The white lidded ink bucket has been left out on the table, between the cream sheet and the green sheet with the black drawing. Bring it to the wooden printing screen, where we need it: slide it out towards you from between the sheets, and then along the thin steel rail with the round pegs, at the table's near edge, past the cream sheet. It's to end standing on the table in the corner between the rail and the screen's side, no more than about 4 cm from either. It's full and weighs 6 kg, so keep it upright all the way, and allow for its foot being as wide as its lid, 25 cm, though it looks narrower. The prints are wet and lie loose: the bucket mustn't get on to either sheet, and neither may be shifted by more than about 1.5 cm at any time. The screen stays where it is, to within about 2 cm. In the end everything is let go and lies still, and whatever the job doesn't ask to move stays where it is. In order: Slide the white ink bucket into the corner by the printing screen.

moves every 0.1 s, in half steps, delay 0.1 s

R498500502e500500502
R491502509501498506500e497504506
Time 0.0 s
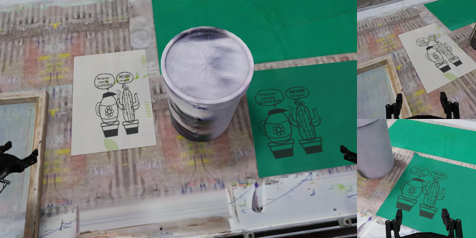C565 R614705328462556573589500546070e624713218 L396711326522558578596501472070e399704205

R482504518502496514500e495508511
R477508528502494522500e492510517
R468508535503494528500e491514523
R461508542504494533500e487516529
R454506549504494537500e486518535
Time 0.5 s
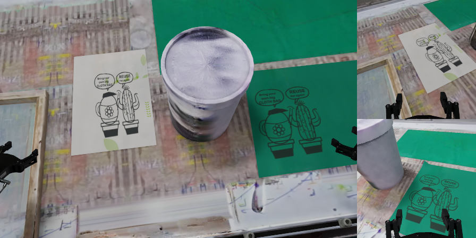C565 R607706334450547573585514550070e622715222 L396711326522558578596501472070e399704205

R451504557503494543500e485518541
R447502562503494547500e483516546
R446502568501494548500e480516550
R443502574498496550500e480514556
R443502578496498552500e477512558
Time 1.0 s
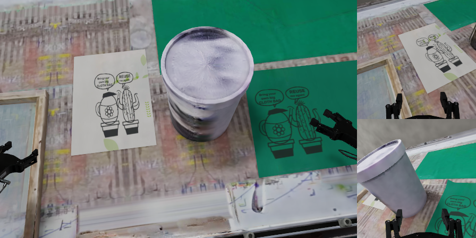C565 R594706349432520570570546555070e618719232 L396711326522558578596501472070e399704205

R443506580492500551500e477510560
R444510584486500549500e477506562
R442514584483500548500e477502564
R444518586481504546500e475498564
R444528584477504540500e475496562
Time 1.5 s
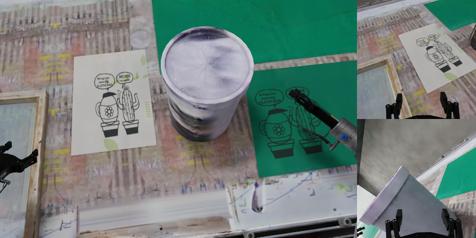C565 R580709370429495570541578547070e612720247 L396711326522558578596501472070e399704205

R445534580474502535500e475492562
R447536575472504533500e475488560
R450540569471504529500e478488554
R453544561471504523500e478484552
R460542556474504517500e481484548
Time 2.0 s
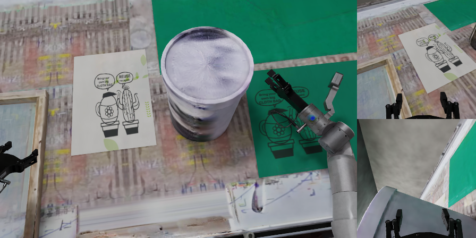C565 R567719389434492575515596523070e607718260 L396711326522558578596501472070e399704205

R464540548474504515500e481482542
R471536541477504511500e484484536
R476532532479502508500e487486531
R481526526483502506500e489488525
R488518519489502505500e492490517
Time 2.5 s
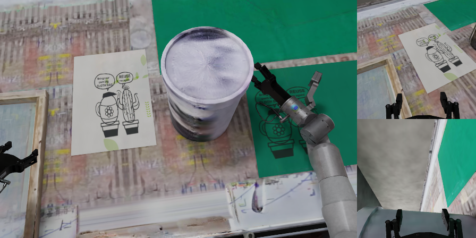C565 R560729399438501578504600501070e603715269 L396711326522558578596501472070e399704205

R493510511494502501500e495494509
R497504506e498498504
hold
hold
hold
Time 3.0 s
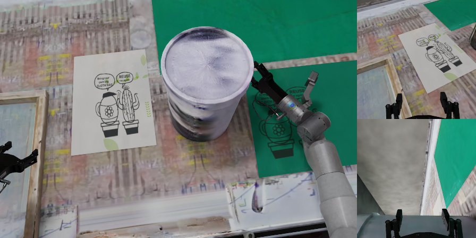C565 R559731401438504579502600497070e602714271 L396711326522558578596501472070e399705206

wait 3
L513504510499498494460
L524506521499498488460
L540510535498496478460
L549512544497494472461
L539506532500498482473e507512529
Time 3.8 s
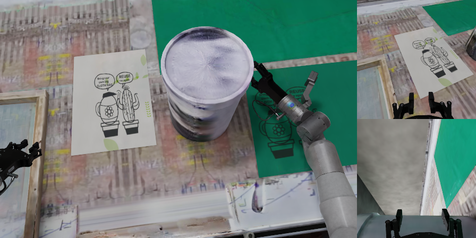C565 R558731401438504579502600497070e602714272 L401713331526557578596489476019e400708210

L539504532500498480490e507510527
L544512539497494475500
L548512542497496475500
L551506544499498474500
L553508546497494472500e527524543
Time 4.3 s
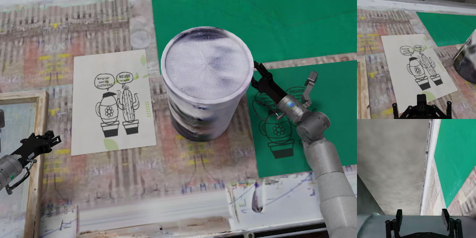C565 R558731401438504579502600497070e602714272 L412715340534552578593469480000e406715220

L552510542497496473500e521516530
L546514539497496475500
L551512546499494472500
L550510540499496474500
L552510540497496473500e533516532
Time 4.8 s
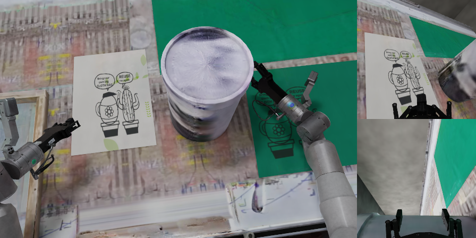C565 R558731401438504579502600497070e602714272 L425718351542544579584447485000e414721231

L551512546497496472500e534516534
L550514542497496475500
L550512542497496475500
L555508544499496472500e529508525
L548508542499494474500e514502516
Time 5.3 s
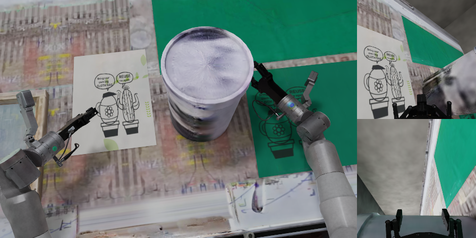C565 R558731401438504579502600497070e602714272 L437721362549535580569428490000e425726239

L546518539495496475500
L553514544495496471500
L550510540497496475500
L550510540499496476500e518500518
L551512546497494472500e518498520
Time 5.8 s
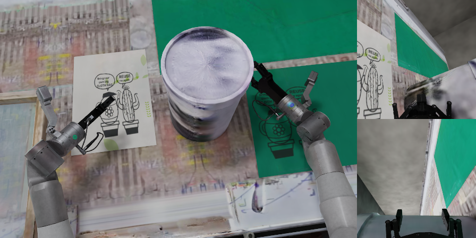C565 R558731401438504579502600497070e602714272 L449724372552525582551414495000e433727245

L548520538494496477500
L552512540497496475500
L553510544497494472500
L552512540497496473500
L548510538497496475500
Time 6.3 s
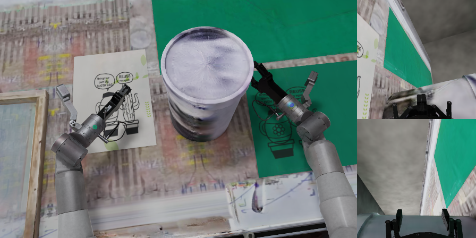C565 R558731401438504579502600497070e602714272 L462728383552516584529404500000e440727251

L544508537499496476500
L541508533498498480500
L531510526498498484500
L518502516499498490500
L517502512499498492500
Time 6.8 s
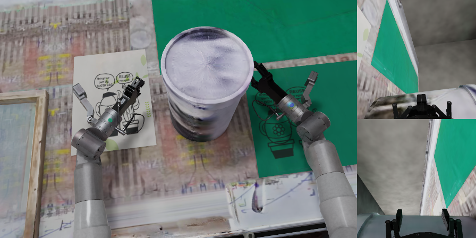C565 R558731401438504579502600497070e602714272 L471730391552508585512401502000e447725257

L515502514499498492500e497492508
L517502514499500492500e493492509
L511506511498500496500
L509502509
L511502509501498494500
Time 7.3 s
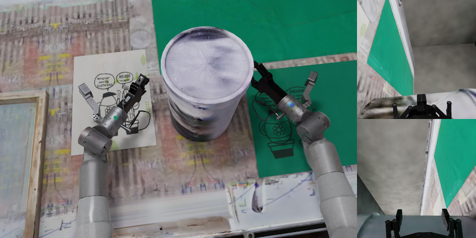C565 R558731401438504579502600497070e602714272 L474731394552505586506400503000e448724259

L513500510501498494500
L513504508498500496500
L508500505
L504500502e492498501
hold
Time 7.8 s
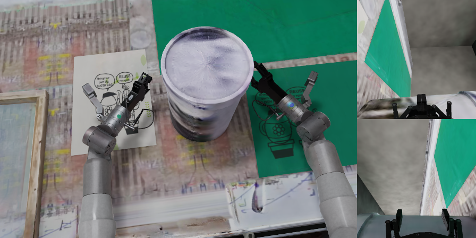C565 R558731401438504579502600497070e602714272 L476731395551503586502400503000e449723260

hold
hold
hold
hold
R488500503500498500460 L509500505
R477500506500494500460 L521500510500504500500
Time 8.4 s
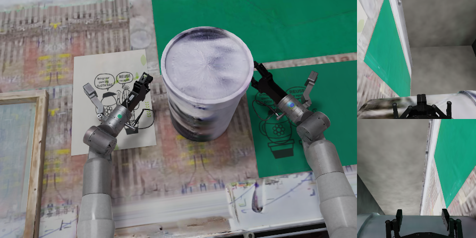C565 R558731401438504579502600497064e601713272 L476731396551504586502400503000e448722261

R471500509500492500460 L531498512500508498500
R483498508500496500461 L521498508
R481498506500496502473 L523500507500506500500
R475502503500494500489 L530500505500508500500
R470502503500492500500 L535498508500508500500
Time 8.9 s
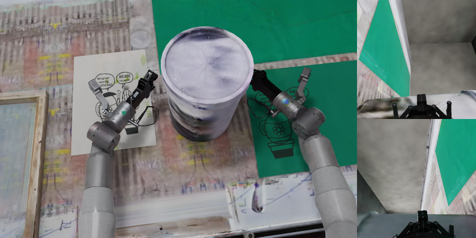C565 R552731403435504576502600497000e599712276 L481731398555503584502400503000e449719265

R469498505500492500500 L533498508500508500500
R479498504 L528500505498508500500e494480517
R478498500500494500500 L526500501498508500500e492482515
R474502497500490500500 L526502499500510504500
R476500497500492500500 L524502499500508502500
